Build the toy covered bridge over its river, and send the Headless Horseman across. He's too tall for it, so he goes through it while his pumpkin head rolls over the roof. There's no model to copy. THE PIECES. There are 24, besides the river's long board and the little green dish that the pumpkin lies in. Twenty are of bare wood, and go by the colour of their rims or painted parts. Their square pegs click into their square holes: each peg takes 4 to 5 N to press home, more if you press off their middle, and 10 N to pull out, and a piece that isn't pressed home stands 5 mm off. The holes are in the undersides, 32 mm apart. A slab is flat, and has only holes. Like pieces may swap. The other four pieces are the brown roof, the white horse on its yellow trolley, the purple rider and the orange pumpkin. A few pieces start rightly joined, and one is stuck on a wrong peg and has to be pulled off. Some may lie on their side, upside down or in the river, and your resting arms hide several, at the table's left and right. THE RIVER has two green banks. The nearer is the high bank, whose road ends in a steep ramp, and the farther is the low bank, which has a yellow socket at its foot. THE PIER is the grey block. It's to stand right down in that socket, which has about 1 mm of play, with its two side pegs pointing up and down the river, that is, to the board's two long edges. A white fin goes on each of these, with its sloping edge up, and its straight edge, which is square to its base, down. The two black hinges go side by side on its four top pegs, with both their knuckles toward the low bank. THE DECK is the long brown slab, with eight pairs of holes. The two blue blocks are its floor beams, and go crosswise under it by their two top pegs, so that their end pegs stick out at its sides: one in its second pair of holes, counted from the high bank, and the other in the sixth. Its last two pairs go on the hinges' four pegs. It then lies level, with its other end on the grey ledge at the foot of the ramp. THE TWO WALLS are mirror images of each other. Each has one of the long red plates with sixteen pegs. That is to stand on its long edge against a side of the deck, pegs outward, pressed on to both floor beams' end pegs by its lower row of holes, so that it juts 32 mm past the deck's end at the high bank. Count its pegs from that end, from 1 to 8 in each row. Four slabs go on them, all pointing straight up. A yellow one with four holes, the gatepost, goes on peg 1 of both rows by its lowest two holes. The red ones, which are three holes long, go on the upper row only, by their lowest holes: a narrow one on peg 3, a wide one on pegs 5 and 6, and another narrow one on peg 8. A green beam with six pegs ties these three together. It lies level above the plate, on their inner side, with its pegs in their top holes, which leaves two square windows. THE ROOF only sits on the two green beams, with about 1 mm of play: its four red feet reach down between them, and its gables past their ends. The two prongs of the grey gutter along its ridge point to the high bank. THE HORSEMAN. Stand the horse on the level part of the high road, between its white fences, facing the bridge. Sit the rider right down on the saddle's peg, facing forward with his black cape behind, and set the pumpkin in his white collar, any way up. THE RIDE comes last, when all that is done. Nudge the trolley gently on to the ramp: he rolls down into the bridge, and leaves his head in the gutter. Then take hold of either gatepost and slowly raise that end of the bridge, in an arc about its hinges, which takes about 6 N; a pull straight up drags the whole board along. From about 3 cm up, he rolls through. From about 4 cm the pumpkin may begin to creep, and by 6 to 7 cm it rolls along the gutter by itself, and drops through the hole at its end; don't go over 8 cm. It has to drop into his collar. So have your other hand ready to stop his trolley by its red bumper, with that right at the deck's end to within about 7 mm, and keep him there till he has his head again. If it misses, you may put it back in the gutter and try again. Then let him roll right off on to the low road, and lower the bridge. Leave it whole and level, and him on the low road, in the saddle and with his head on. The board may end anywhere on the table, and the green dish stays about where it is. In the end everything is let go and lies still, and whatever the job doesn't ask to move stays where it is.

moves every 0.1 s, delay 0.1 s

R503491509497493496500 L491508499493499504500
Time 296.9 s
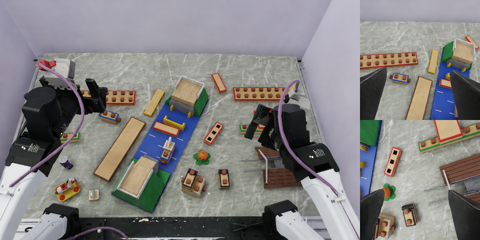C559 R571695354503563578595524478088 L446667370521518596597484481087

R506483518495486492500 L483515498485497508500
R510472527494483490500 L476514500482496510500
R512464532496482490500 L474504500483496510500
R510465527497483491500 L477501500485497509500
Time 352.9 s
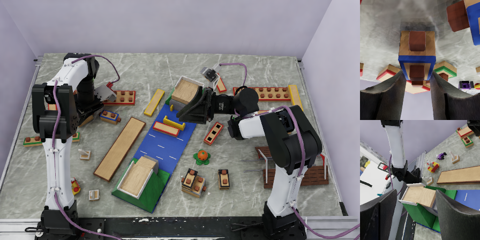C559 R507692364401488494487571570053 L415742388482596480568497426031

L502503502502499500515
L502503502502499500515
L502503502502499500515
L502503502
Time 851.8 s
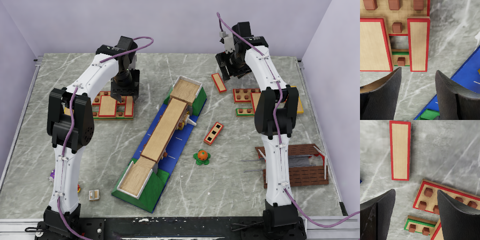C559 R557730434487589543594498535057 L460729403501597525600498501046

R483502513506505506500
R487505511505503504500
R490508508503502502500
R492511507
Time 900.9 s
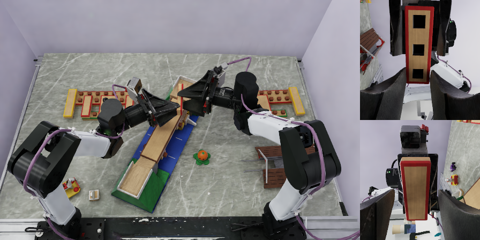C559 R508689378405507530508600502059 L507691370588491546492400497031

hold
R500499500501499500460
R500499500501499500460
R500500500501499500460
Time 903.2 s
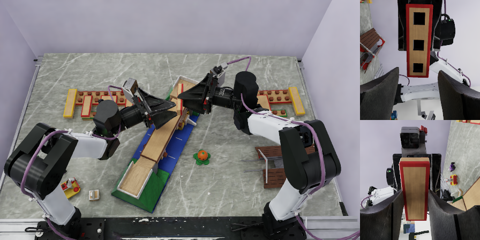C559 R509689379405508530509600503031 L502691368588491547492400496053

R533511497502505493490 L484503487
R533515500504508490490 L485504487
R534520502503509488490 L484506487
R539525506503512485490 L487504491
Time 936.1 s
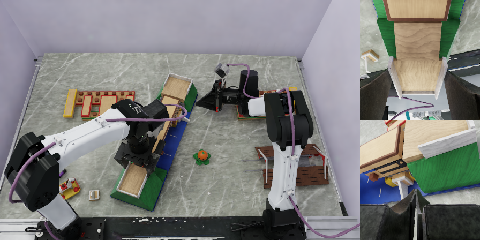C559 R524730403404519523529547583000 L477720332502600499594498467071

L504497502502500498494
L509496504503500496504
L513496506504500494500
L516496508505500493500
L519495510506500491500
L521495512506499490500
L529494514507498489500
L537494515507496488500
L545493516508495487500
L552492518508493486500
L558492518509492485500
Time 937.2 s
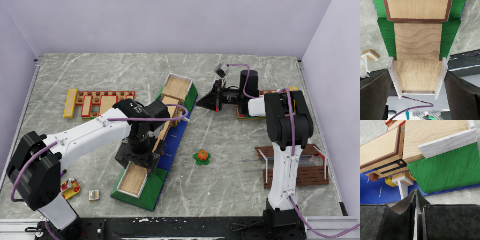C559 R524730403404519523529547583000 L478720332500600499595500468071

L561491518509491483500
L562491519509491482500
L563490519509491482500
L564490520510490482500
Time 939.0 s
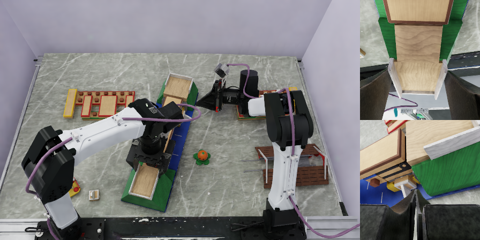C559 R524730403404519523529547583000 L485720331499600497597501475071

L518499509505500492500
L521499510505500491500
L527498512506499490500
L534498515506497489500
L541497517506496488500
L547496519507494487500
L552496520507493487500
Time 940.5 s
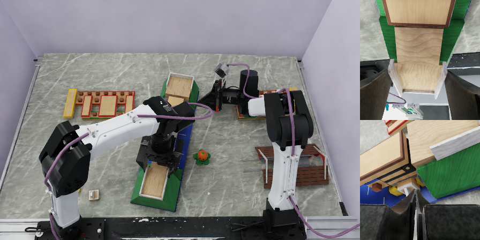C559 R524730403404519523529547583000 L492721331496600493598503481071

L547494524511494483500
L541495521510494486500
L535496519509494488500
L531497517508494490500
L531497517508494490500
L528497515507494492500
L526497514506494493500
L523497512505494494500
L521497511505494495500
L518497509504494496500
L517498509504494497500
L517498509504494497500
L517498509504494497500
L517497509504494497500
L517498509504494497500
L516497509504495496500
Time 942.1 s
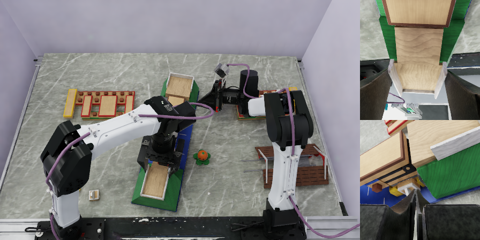C559 R524730403404519523529547583000 L492721331495600493598503481071

L516497509505495496500
L516498509505495496500
L516498509505495496500
L515497509505495496500
L515497509505495496500
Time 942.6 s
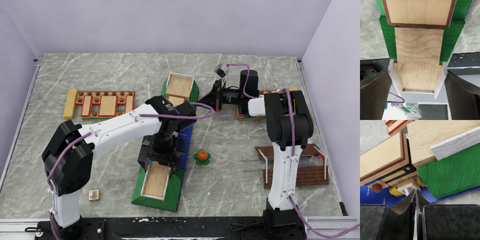C559 R524730403404519523529547583000 L492721331495600493598503482071

R506498499 L509498505503497497490
R512496498 L502499501502500498490
R518493496 L503499501502500498516
R521491495 L503499501502500498516
R515491494 L503499501502500498514
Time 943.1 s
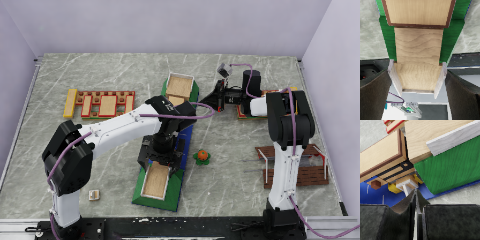C559 R528731403405519524530548582000 L493721332497600494598502482085

R507488494 L498499498
R501486494503498500500 L496498496
R499485495503498500500 L495498495
R499485496504498500500 L493488494
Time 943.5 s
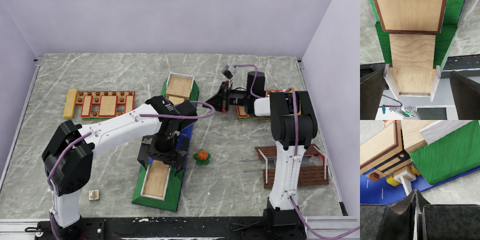C559 R530731403405520524530549581000 L494721332498600495598501482086

R499485497504498500500 L492479493
R499487498503499500500 L495468496501501498500
R499492498 L501459501504501494500
R499499498 L495467515507500491500
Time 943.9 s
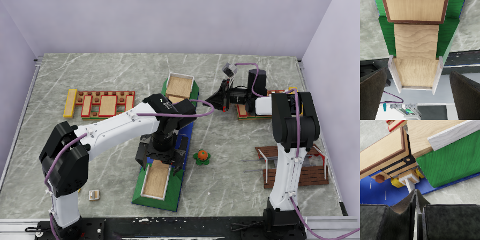C559 R530727402405519523529546584000 L494715332500600496598499482086

R500503498 L485478527508499490500
R500504499 L481490528506499493500
R500502500 L474502532503496496500
R499502501 L472509530501496498500
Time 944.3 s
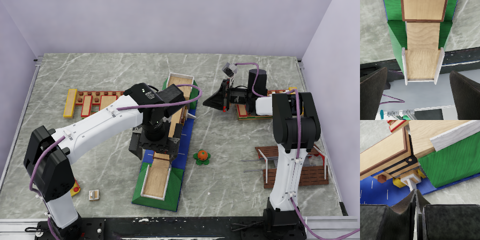C559 R530727402405519523529547583000 L489709339508600504599493486086

L469512530500495499500
L476508522500496499500
L474507520499496499460
L471508516497496500460
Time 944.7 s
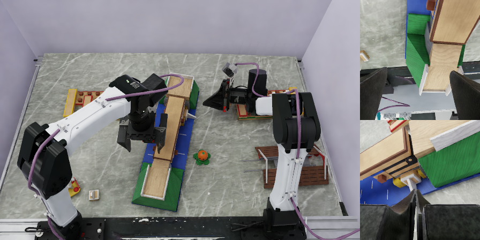C559 R530727402405519523529547583000 L480712346507600503600493495074

L463511517495494501460
L469509514495495501483
L468512505492496501489
L466515495488497502500
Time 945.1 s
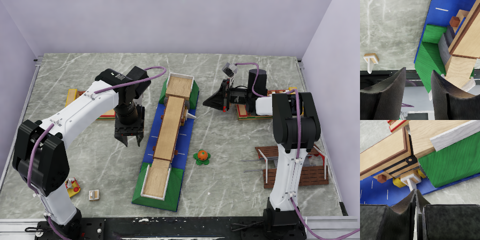C559 R530727402405519523529547583000 L470714352506600502600494504032

L459520489484497503500
L467515490486498502500
L468515482484499501500
L470517474481500500500
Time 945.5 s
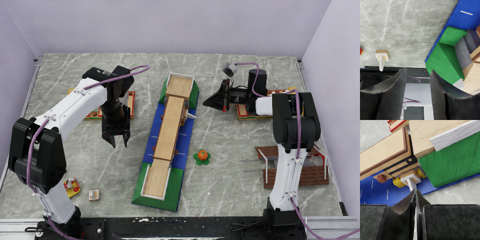C559 R530727402405519523529547583000 L460717351504600493599496511032

L470518469479500500500
L467516465477500498500
L469515462477500497500
L474514463478501496500
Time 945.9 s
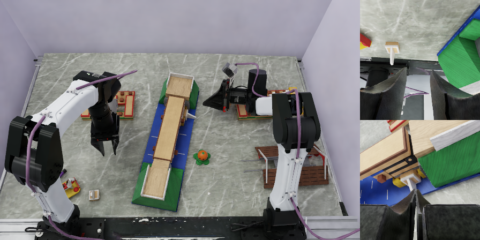C559 R530728402405519523529547583000 L450721343505597478599498514032

L476514460480502496500
L479513463483503495500
L480513463485504495500
L483509470489503495500
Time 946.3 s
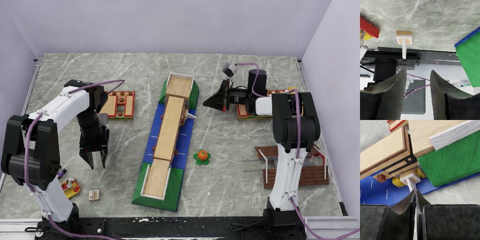C559 R530728402405519523529547583000 L443726333507592462599499514032

L489507476492503496500
L493506481494502496500
L496507484495502497500
L496507486495501497500
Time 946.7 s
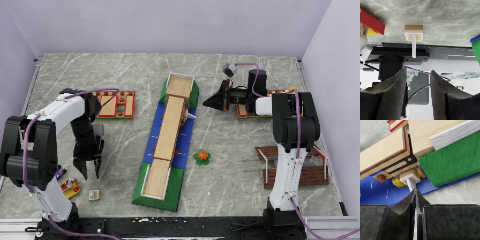C559 R530728402405519523529547583000 L440729327507590456599498513032

L497506488496500497500
L497505489496500498500
L497504488496500498500
L497504488496500498500
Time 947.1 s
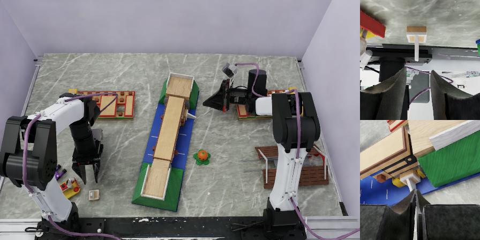C559 R530728402405519523529547583000 L439731325508589455599498513032

L497503489496500498500
L498501492497500498500
L499499494497500498500
L499499494497500498500
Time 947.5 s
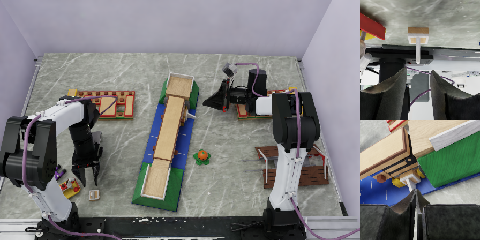C559 R530728402405519523529547583000 L439732324508589454599498513032

L499498493497500498500
L499498493497500498500
L499498494497500498500
L500498495498500498500
L501498496
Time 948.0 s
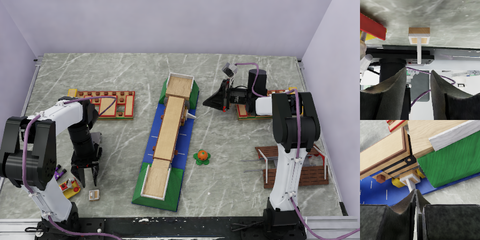C559 R530728402405519523530547583000 L439732323509588454599497513032

L501498496
L500498497
L500498498
hold
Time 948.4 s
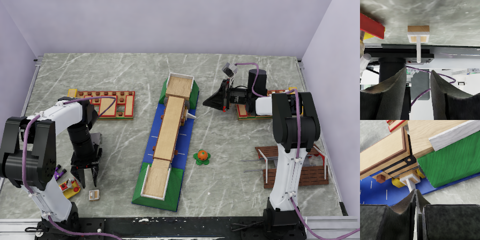C559 R530728402405519523530547583000 L439732323510588453599496513032

hold
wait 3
L501507498499501501500
L501514496
L501513497
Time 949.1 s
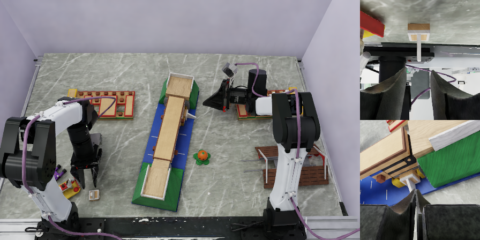C559 R530728402405519523530547583000 L439732321510587451599496513032

L501517499
L502518502
L502520501
L502516502
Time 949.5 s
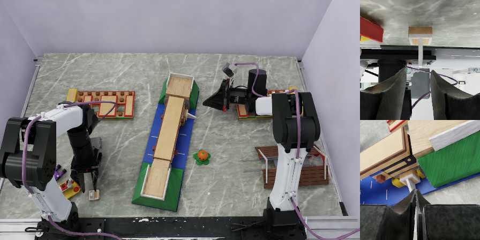C559 R530728402405519523530547583000 L438735319510587451599497513032

L503516503
L503515502
L503517501500500502500
L503517500
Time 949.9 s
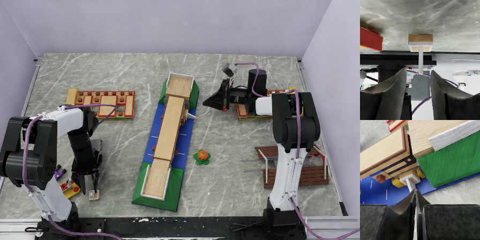C559 R530728402405519523530547583000 L438738319510587452599496513032

L503516501
L503513502
L502510502
L502509502
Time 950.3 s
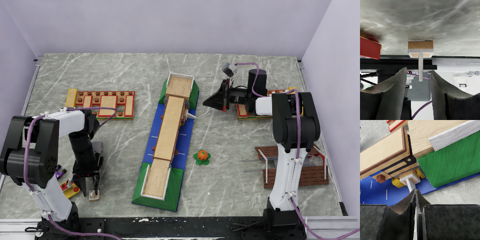C559 R530728402405519523530547583000 L439740319509587452599496513032

L502508502
L502507502
L502507502
L502506502
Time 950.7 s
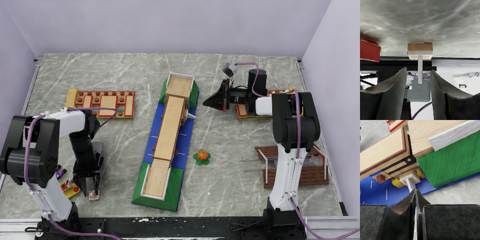C559 R530728402405519523530547583000 L439741319509587451599497513032

L501504502
L500502501
hold
hold
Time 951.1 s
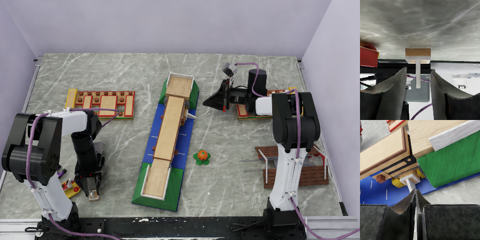C559 R530728402405519523530547583000 L439742319509587452599498513032

hold
hold
L500499499499500500468
L500499499499500500468
L500499499499500500480
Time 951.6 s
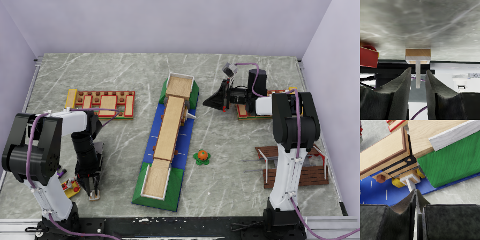C559 R530728402405519523530547583000 L439742319509587452599498514006

L500499500499500500495
L500499499499500500495
L500499500499500500495
hold
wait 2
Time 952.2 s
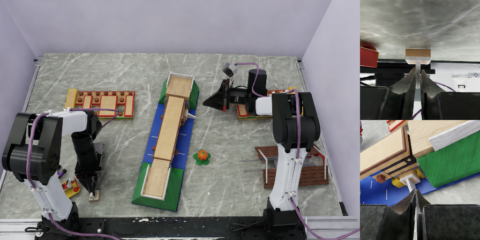C559 R530728402405519523530547583000 L439742319509587451599498514006

hold
hold
R499494493492502498500 L500488499499500500495
R497488487484504496500 L501477496497500499495
R495478483477507494500 L507469504499500496495
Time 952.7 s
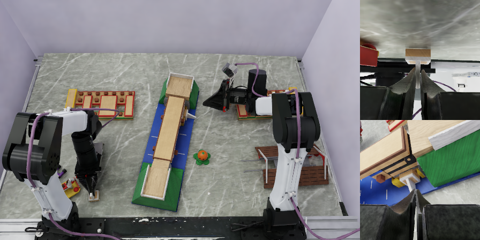C559 R531729401405522524531551580000 L439740319508586449599498514006

R492464482475508493500 L513465513502500492495
R490460484477508493500 L520467525506501487495
R492467484478508493500 L525472531508502484495
R495479483477508493500 L526477531508504482495
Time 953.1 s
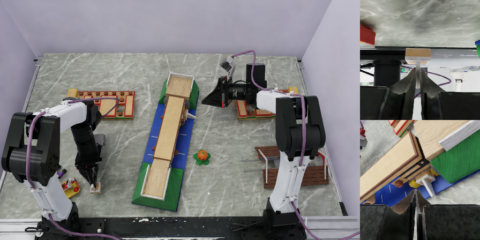C559 R528718399408532525540562567000 L443732326514587453599492514006

R496488482476508492500 L527480532508505481495
R496488482477508492500 L528483533507505481495
R495485483480508491500 L528484535508506480495
R494483482481508491500 L529485537509507480495
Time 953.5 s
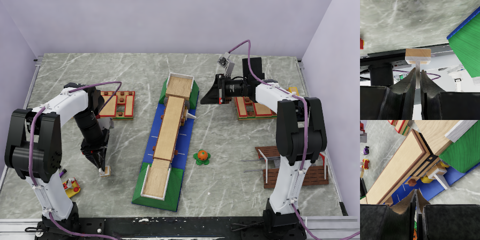C559 R527717396413544523549572549000 L450727337526588460597476509006

R494483483482508491500 L529485538510508479495
R495485483483508491500 L527487536510508480495
R496488482483509490500 L527488536511509479495
R496489482482509489500 L528488537512509478495
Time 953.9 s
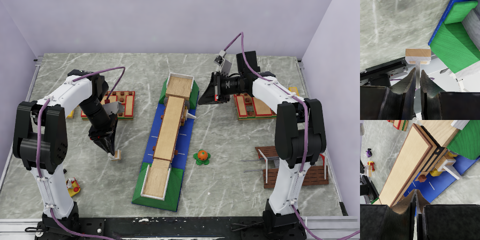C559 R524715393419555521558574533000 L456724349537587466592461501006

R497489483485508490500 L525489533512509481495
R496489483485509489500 L526489535513510480495
R496493481483510488500 L527489537515512479495
R498494482486508490500 L523491530513510481495
